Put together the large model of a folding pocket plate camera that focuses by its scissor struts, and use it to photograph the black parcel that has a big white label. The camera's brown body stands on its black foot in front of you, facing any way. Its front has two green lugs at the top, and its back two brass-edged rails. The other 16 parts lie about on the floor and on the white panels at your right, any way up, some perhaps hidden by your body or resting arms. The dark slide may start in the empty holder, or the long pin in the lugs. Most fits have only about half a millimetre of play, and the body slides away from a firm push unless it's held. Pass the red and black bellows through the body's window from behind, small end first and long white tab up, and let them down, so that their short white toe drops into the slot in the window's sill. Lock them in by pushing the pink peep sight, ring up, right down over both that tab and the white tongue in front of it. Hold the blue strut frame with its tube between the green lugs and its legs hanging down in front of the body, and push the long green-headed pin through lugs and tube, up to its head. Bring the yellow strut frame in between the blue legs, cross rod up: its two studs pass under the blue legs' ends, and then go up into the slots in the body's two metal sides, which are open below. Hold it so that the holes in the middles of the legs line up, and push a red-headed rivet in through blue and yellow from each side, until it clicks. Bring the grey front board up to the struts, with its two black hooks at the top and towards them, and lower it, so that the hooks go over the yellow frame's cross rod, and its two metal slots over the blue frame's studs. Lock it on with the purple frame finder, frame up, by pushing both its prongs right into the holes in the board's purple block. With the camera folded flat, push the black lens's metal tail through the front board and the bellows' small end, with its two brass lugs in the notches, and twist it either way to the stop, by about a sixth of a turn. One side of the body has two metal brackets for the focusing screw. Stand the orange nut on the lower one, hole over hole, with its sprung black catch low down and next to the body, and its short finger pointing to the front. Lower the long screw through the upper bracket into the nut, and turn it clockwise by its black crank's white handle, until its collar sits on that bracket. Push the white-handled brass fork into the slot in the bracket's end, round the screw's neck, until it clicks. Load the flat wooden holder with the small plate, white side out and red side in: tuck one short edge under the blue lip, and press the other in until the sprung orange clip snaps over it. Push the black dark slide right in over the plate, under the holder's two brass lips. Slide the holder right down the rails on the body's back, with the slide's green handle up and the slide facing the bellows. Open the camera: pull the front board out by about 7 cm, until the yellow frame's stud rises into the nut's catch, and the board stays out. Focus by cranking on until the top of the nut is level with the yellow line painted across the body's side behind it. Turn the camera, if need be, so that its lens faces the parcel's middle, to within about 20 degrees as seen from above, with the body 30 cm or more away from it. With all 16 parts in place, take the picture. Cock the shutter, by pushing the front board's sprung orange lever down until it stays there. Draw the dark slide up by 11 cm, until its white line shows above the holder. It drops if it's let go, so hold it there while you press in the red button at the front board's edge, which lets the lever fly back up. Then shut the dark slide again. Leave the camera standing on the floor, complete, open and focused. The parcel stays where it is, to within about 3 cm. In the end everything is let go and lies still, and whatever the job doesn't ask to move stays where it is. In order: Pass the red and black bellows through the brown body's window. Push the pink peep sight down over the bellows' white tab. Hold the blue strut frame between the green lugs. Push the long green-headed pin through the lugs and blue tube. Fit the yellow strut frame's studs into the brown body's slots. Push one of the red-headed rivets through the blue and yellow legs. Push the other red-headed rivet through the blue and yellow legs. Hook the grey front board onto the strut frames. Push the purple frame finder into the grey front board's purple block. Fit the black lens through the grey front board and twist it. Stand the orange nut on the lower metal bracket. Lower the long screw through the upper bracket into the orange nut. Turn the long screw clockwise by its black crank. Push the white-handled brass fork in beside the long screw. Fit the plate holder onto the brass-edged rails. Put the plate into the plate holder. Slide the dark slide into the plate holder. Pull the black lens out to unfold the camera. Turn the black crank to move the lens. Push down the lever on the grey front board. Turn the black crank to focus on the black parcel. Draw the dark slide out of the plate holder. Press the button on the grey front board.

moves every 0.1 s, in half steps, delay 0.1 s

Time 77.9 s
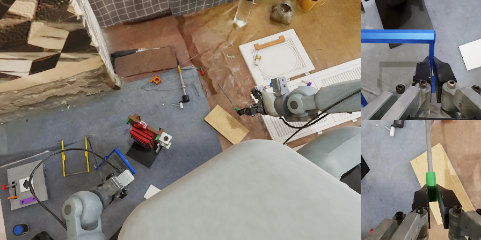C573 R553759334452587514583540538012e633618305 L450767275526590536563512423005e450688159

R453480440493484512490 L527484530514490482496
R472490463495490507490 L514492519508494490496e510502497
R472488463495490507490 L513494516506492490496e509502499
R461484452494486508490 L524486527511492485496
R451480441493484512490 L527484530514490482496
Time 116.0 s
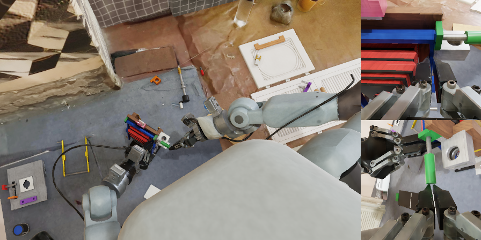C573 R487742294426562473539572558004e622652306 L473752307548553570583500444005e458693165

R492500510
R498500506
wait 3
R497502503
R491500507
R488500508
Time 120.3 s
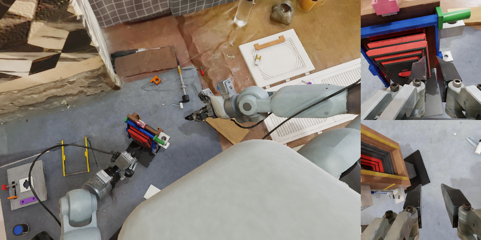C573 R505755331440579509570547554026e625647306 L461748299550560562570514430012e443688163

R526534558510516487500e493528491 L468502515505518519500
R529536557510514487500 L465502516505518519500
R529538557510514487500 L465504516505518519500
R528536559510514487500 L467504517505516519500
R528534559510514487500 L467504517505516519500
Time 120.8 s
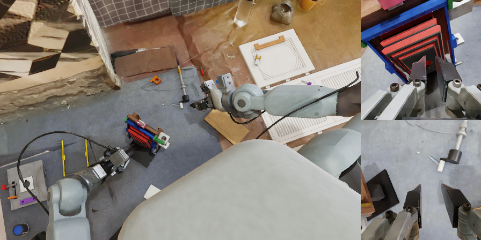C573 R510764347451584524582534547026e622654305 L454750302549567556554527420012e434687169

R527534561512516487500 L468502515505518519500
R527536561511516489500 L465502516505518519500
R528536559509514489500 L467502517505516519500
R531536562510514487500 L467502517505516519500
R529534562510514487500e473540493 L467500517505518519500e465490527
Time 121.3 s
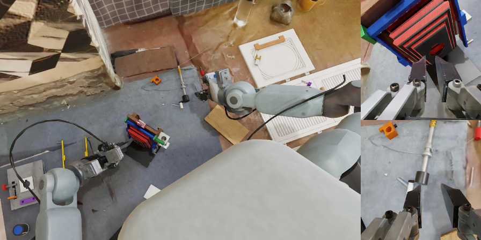C573 R516772363464585539590521537026e616662305 L448751304546573550535537414012e426686175

R528536559510514487500e471542492 L465500516505518519500e464488529
R530538560510516487500 L467502517503518519500
R532538559510516487500 L470502516503516519500
R530536560510516487500 L467502517505516519500
R531538560511516485500 L469502513505518519500
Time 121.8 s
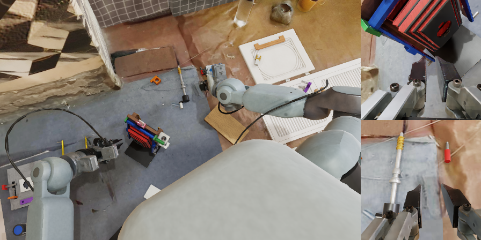C573 R521780380480584551596508525026e608671305 L441753307542579544513543411012e420684182

R530536560511514485500 L469502513506516517500
R521524532506508492500 L463502515505518519500
R514512508 L457504515505522524500
R509508495 L455504514506524526500
R505506493 L459506511505522524500
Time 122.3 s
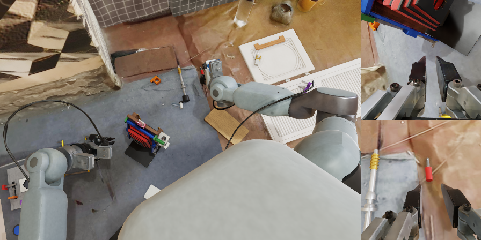C573 R524784388488582556598502518026e601675306 L432755308533586540487546412012e415682187

R505506493 L461506510506522522500
R505506493 L459506509506522522500
R505506493 L458508507506520522500
R504504495 L459508505506520522500
R503502499 L459510500507520520500e469470502
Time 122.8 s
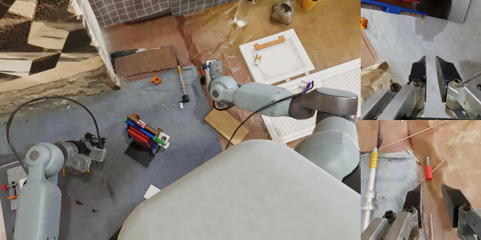C573 R524784387488582556598501519026e601675306 L423759309523590537461543419012e410679189

L460510499507520520500e463464500
L458512492504520521500
L466510495506520517500
L463512491507518516500
L460514486504516517500e468462493
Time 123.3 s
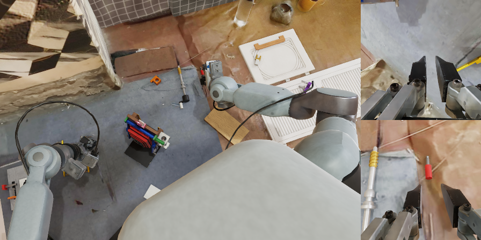C573 R524785387488582556598501519026e601675306 L413762307514591538440539430012e405673188

L464514483504516517500e464456494
L463514485504518517500
L458520476506520517500
L451524467508520518500
L456524465505516515500e476458486
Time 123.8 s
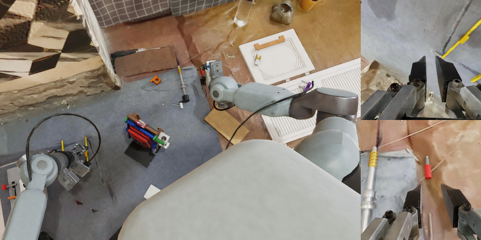C573 R525785387488582556598501519026e601675306 L402767301505591541423530443012e399665185

L461526464503516514500e476458490
L452526465505522519500
L455522468504518517500
L458524466505516515500
L456528465506520517500
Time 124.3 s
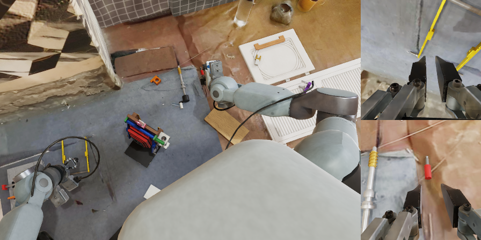C573 R525785387488582556598501519026e601675306 L392774293498589545412520458012e396658181

L458528461503516514500
L457526463505516515500e492480493
L453526466506518517500e492482493
L456526465502516516500
L475512483501508507500
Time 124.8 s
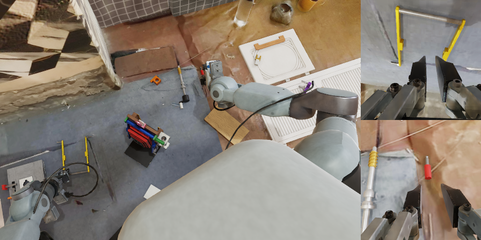C573 R525785387488582556598501519026e601675306 L381781283492587549404506473012e395654178

L482508486502508505500
L479508487503510508500
L478512480501508507500
L483510484502506505500
L487508490502506505500
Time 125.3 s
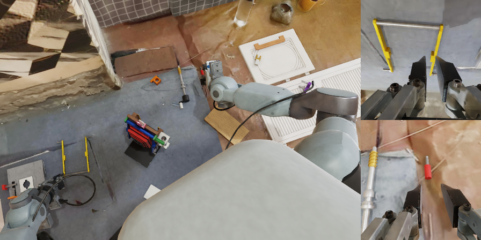C573 R525785387488582556598501519026e601675306 L376784280490585551402501479012e395653178

L489506491500504504500
L490506492501504503500
L492504493501506503500
L489506491500504504500
L493502495
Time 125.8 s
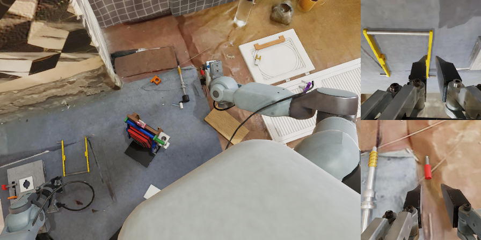C573 R525785387488582556598501519026e601675306 L373785278488584553401497483012e395654178

hold
hold
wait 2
L497524518
L496550535498502499500
L497538529
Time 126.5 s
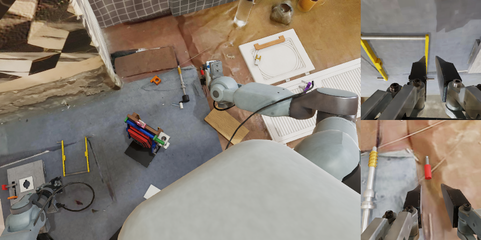C573 R525785387488582556598501519026e601675306 L373791280489585552401497484012e396657180

L490528520
L487536521
L498538527
L494530521
L489516511
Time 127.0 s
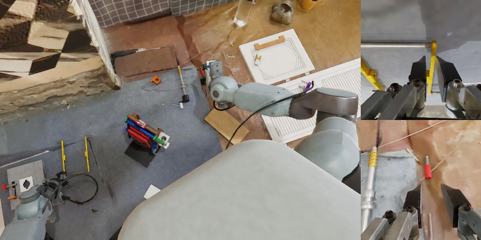C573 R525785387488582556598501519026e601675306 L372799285489585552401497484012e398665188

L495508507
L500502506501500498488
L502500505501500498488
L500498504500500500494
L500498504
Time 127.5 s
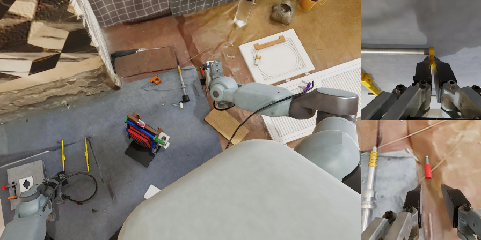C573 R525785387488582556598501519026e601675306 L372800285489585552401497484005e398665189

L500498504
L500498504
L500498504
L500498504
L500468504
L500440504
L497412507
L503398510
L506434511
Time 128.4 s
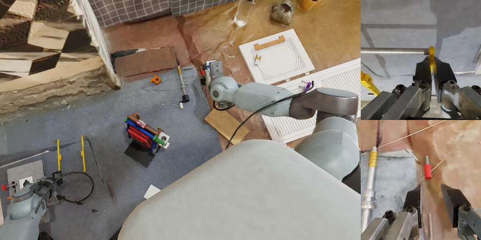C573 R525785387488582556598501519026e601675306 L371786284488586550401497483005e396659184

L508474512
L507498505
hold
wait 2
R496526516
R492550531
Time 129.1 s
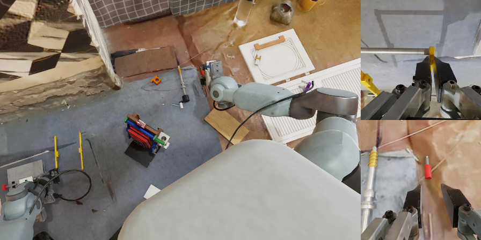C573 R524786388488582556598501519026e599676306 L371782286489585552401497484005e394655182

R495540524
R501534524
R497538529
R494538526
R499532523
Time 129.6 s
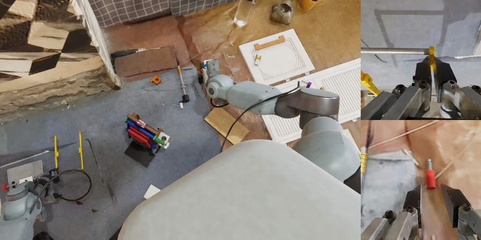C573 R522797395488582556598501520026e591680308 L372782286489585552401497484005e394655182

R500518515
R500508506
R497502503502500501475
R496500500502500501475
R494502498500500500484
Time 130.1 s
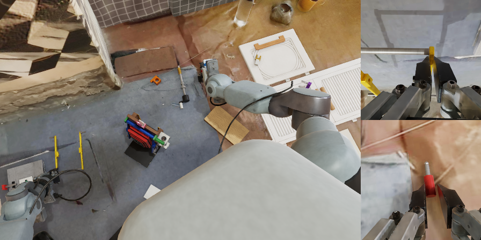C573 R523799397488582557598501519011e587681308 L372782286489585552401497484005e394655182

R494502498500500500490
R494500498500500500490
R494500498500500500490
R494502498
R494502498
R495472496
R495442496
R491412501
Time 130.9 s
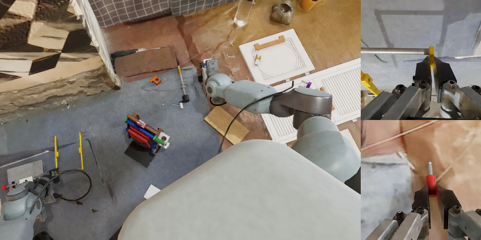C573 R524794397490582556598499519011e590680308 L372782286489585552401497484005e394655182

R487400501e552474493
R484436498e530490491
R486476497
R494500493
hold
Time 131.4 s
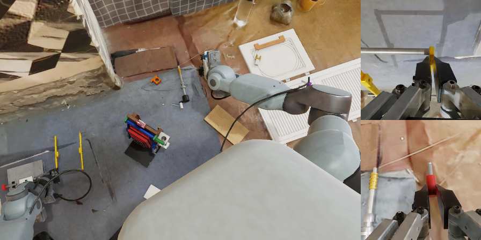C573 R523782397489582557598500519011e599676307 L372782286489585552401497484005e394655182

R496498500
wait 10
R501494470498496504490 L510496497499494491496
R501488440494492508490 L520492498496488483496
R503490424492490510490 L522486498496488483496
R499492450495492507490 L514486502500494489496
R497492449495492507490 L513488501498492488496
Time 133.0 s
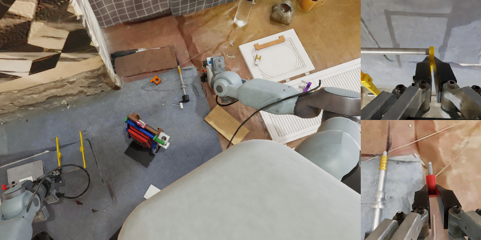C573 R523780385481583553597506524011e606673305 L375781286495587549403507477005e394655181

R500488435494492508490 L519490497496488483496
R505488424493490508490 L522486500496488483496
R500492448493492506490 L513488499497492490496
R499492450495494507490e527488481 L513490499498492488496
R502488438494492508490e534482475 L520488498498490484496
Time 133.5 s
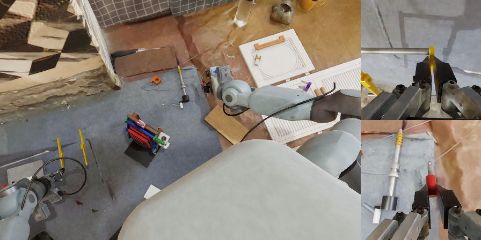C573 R522776372472584548594514530011e614667301 L380779285502589546408519467005e394654181

R504490422493490508490 L520486498497488481496
R503492451496494505490 L512490498498492488496
R499492450495494507490 L511490500497492490496
R502488436493492508490 L519488497495488485496
R506490422493490508490 L522486498497488481496e492486503
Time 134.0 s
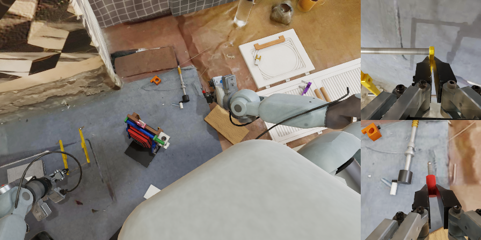C573 R523774356464584541591521536011e621662298 L385777284510589544415531457005e394654181

R502492449495492507490 L513490499498492488496e490484504
R503494445494492504490 L510492497497494490496
R503490434493492506490 L516488498497490486496
R503490419492490510490 L520486498496488483496
R504496443493492506490 L507490499497492490496
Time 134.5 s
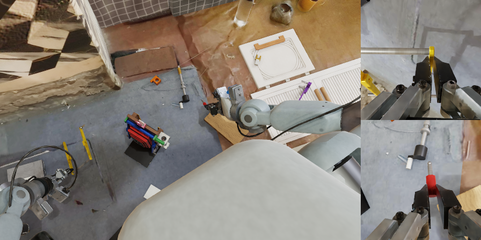C573 R523770341455583534586530541011e627655296 L391774284519588543425541448005e393652181

R505496446494492504490 L512492498498492488496e491486505
R502490436493492506490e519478486 L519490497496488483496e491482505
R505490420493490508490e521474485 L517488494496488483496
R502492447495494507490 L508492497497492490496
R503492451493494506490 L510492496496492490496
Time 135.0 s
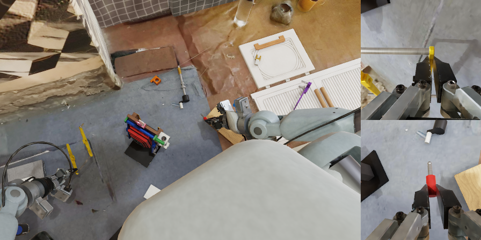C573 R523768327449581527581536545011e631649294 L395772283526587543435548441005e392650182

R498490436492490510490 L519488497496488483496
R499490422489490511490 L520488498497486481496e492484503
R495494433488492513490 L525488493494484478496e491482505
R488494450488492514490 L527484492493482475496
R487496458486494514490 L530482495494480474496
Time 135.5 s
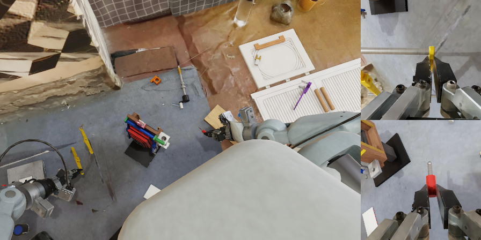C573 R520764312437576516572550548011e633646293 L403769283537582544455557431005e391648182

R492498462487494512490 L532484491494480472496
R487498464485494515490 L534484490494480472496
R481500468484494517490 L530484491492480473496e496488498
R476502473484496519490 L533484492492480473496e495488502
R470500477481496520490 L533484492494482474496
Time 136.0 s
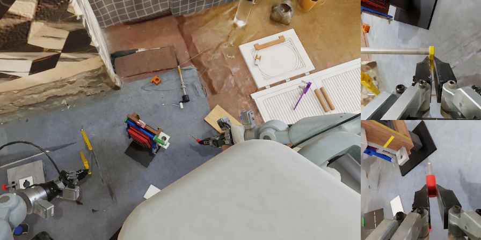C573 R514761303425566502560567544011e632649292 L412765282549573548486560422005e391647181

R469504481481496520490 L535482493494482472496
R464502487480498522490e484548481 L538482492492480471496
R461504489477498525490e478556480 L538486487492480471496
R459502494476498527490 L539486488492482471496
R460506499477498525490 L539486488492482471496
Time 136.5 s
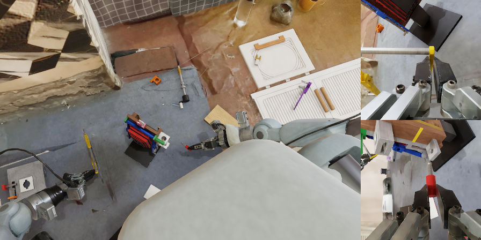C573 R503759299412545487540587530011e627661289 L421760281558561554517556419005e391647179

R458506496477498525490 L541484491494482472496
R457506495477498525490 L541484491494482472496
R458508496475496524490 L541484491492482471496
R457508493474496526490 L541486491492482471496
R458510496477498525490 L542486493494484474496
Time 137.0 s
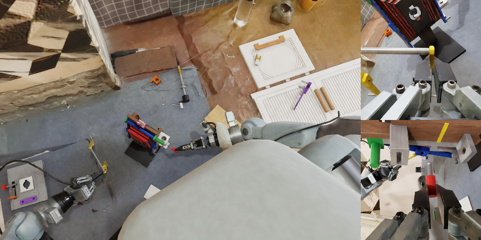C573 R490757297404517476515598510011e613677287 L430755280561548562546543422005e392648177

R457512493477498525490 L543488496495484476496
R457510493477496525490 L543490500495484476496
R479512498487498512490 L542492502495486476496
R500516504 L543494507496488479496
R509510504 L545494507497488481496
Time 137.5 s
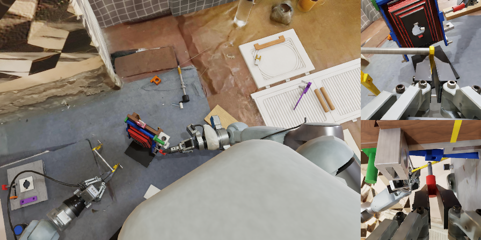C573 R482758295404497473498600496011e598688287 L440753281561539569564528428005e394650176

R504504500 L544494509497488481496
R504502500 L552496515496486477496e519532490
R504504500e500494515 L554498522496486477496e523538490
R504504500e499494517 L553498519496488479496
R503504497 L528498511498494488496
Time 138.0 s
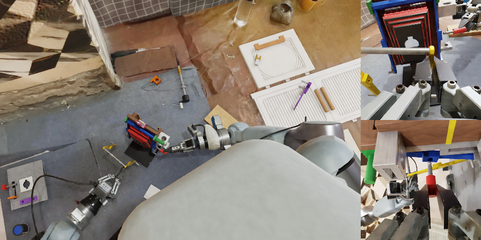C573 R482758295404497473498600495011e598688288 L452753286558530575576512436005e397656175

R504502500 L522498509499496493496
R504502502 L521498511499494491496
L528496511499494491496e517522490
L524496510499496491496e519520486
L519496508499496493496
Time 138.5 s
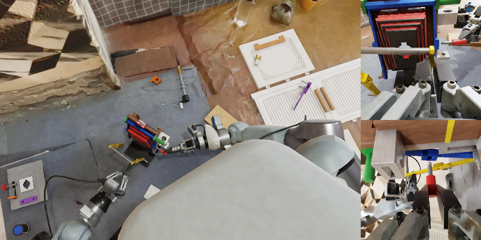C573 R482758295404497473499600495011e598687290 L457753288557527578580506440005e400660174

L514498508500496496496
Re498494514 L514496508500496494496
Re498494516 L516496509500496494496
L513498505500498496496e516514487
L507498503e514510486
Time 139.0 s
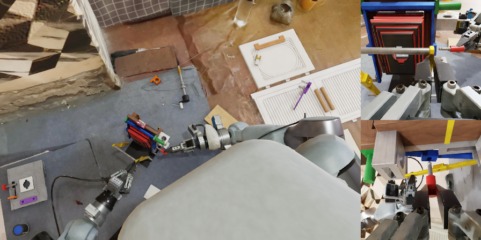C573 R482758295404498473499600495011e598686291 L460753290555526579582502442005e402663174

L504496502
L502496501
L504496500
L504496502
L502496501
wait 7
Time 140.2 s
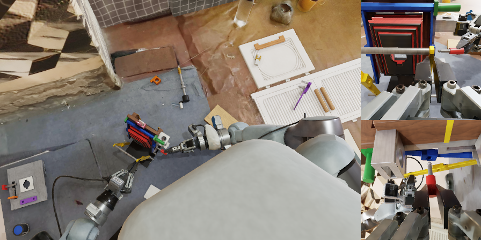C573 R482758295404498473499600495011e598686291 L460753290555525579582501443005e403664173

hold
L498500499500506500496
L496500498500512500496
L488502502501512503496
L490504503501512503496
L499504508499508502496e510514502
L503504514e514518497
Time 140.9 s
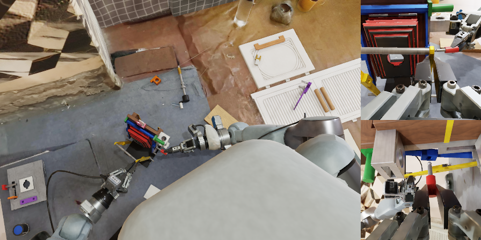C573 R482758295404498473499600495011e598686291 L460753290563526573575502434005e403664174

L508500516
L512502513
L504500512
L495500511
L496500509500496500496e515512491
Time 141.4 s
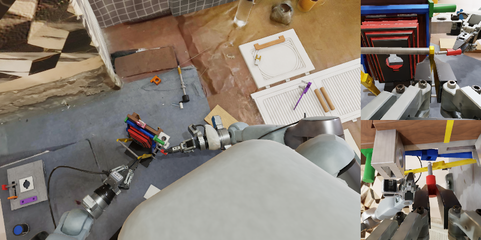C573 R482758295404498473499600495011e598686291 L461753292563526573575502434005e405667174

L501502509500494500496e519514484
L506500507501490498496
L508500507501490498496
L510500508498490499496
L510500508500490500496
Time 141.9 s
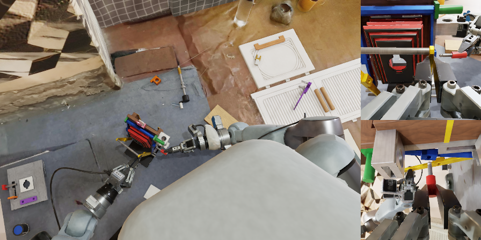C573 R482758295404498473499600495011e598686291 L462753294558526577580502439005e408669172

L510498508500494500496
L508498507501496498496
L507498509501496498496e520514489
L510500508500496500496e521516487
L506500507
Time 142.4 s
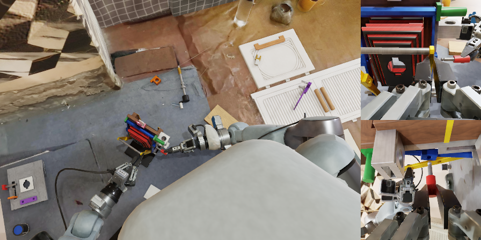C573 R482758295404498473499600495011e598686291 L464753296555526579582502443005e410670170

L503498503
hold
hold
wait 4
L506500507
L510500513
